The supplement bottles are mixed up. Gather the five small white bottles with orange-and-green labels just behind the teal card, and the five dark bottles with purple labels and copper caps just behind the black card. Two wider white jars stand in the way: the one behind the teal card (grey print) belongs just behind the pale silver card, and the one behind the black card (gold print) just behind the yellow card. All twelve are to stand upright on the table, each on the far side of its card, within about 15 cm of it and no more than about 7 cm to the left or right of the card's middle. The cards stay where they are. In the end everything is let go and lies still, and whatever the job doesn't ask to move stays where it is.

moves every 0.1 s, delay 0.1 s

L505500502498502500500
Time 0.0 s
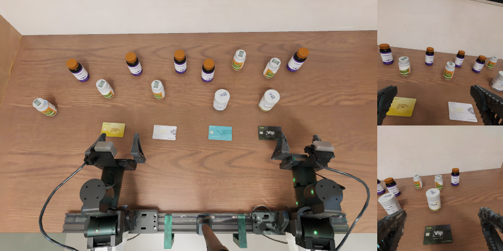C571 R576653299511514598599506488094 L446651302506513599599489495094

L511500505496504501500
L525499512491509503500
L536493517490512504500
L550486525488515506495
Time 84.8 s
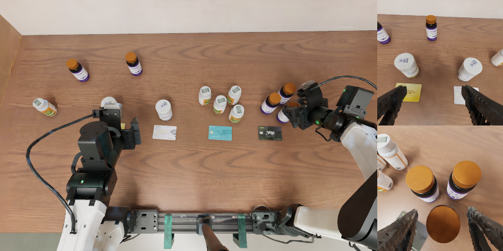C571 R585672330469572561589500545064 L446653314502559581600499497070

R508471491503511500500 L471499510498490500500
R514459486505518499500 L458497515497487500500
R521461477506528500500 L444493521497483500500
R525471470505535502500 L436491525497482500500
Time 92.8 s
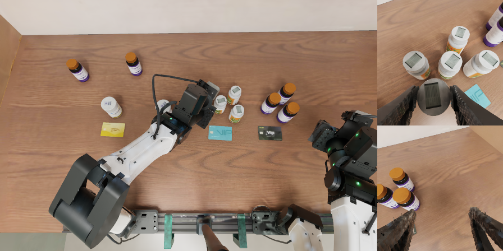C571 R602653304536559572590498457069 L512671334542570557580500441038

L499519492497500502490
L498515491497500502490
L497512490497500502490
L497511490
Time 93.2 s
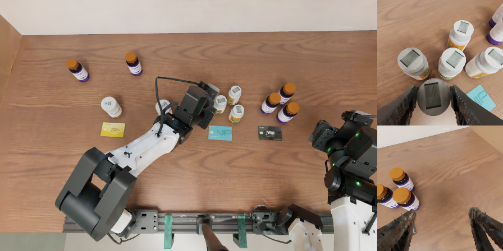C571 R602653304536559572590498457069 L512673334542571557580500441038

L497510490
L497510490
L498509492
L498505495
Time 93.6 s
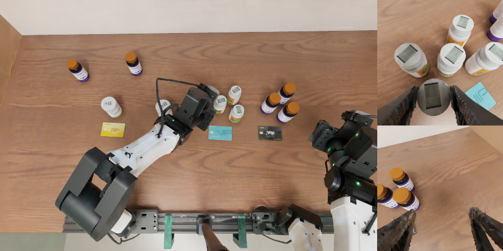C571 R602653304536559572590498457069 L512675332542572555580500440038

L499502498
hold
hold
hold
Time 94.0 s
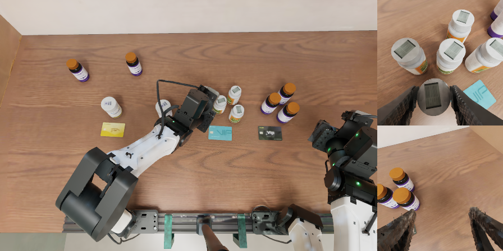C571 R602653304536559572590498457069 L512676332541573555580499441038

L500500499500500500526
L500499500500500500526
L500499500500500500522
hold
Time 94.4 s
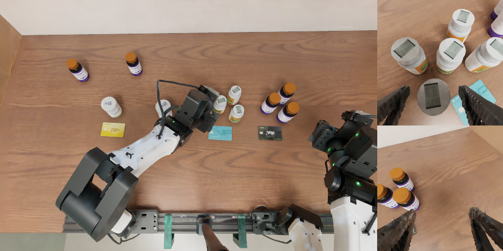C571 R602653304536559572590498457069 L512676332541573555580499441063

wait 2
L500492500
L500485500
L498470503501499499500
L498453508504498497500
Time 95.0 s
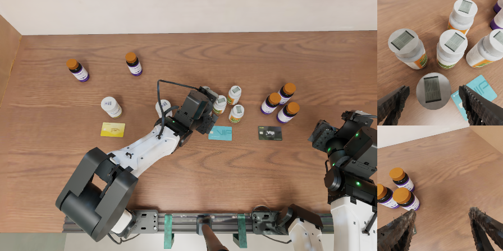C571 R602653304536559572590498457069 L510678329538577551581499441063

L489444518507495494500
L478445523508492494500
L456460530507487495507
L443471533506484496507
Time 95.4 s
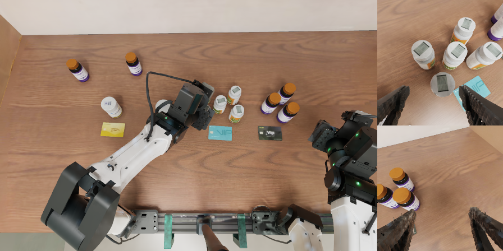C571 R602653304536559572590498457069 L503666333536574557585499447066

L432480535506481497505
L426488532505481497500
L423493530505480498500
L422494530504481498500
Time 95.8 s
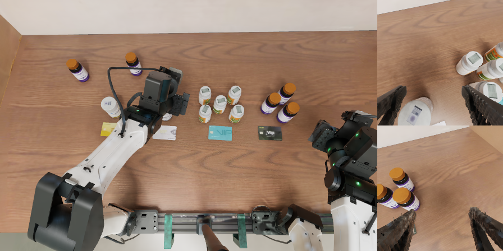C571 R602653304536559572590498457069 L478662344522570567595499469070

L423493530505481499500
L423494531505482499500
L425496531504483500500
L424498533503483500500
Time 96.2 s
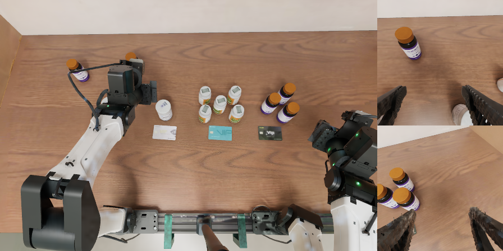C571 R602653304536559572590498457069 L450662351505568573600499494070

L425493538505484500500
L424489540507484501500
L423490539506485501500
L422491537505485501500
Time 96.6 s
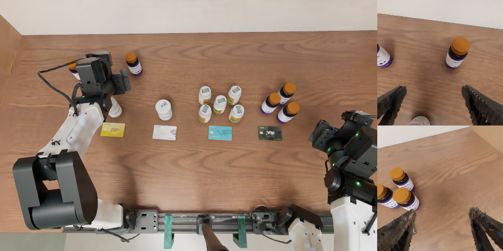C571 R602653304536559572590498457069 L425662360489566574599499515070

L422491536505486502500
L424491535505486502500
L435493530504489502500
L444495525503490501500
